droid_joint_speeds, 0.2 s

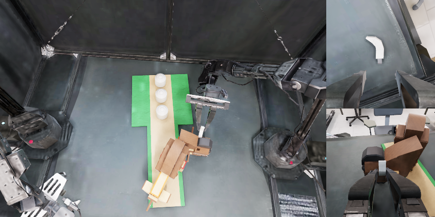R joints -36 17 21 55 98 -137, 28 -141 143, -93 12 -36, 12 99 0, 12. L joints -59 -5 38 1 58 -34, -241 325 75, 0 -1 -100, -90 45 -1, 42. Camera -260 -17 867, 44 2 -90, 8 -100 1

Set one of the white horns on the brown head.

[-0.03, -0.01, 0.02, 0.01, -0.01, 0.01, 0.56, 0.00, 0.00, 0.00, 0.00, 0.00, 0.00, 0.32]
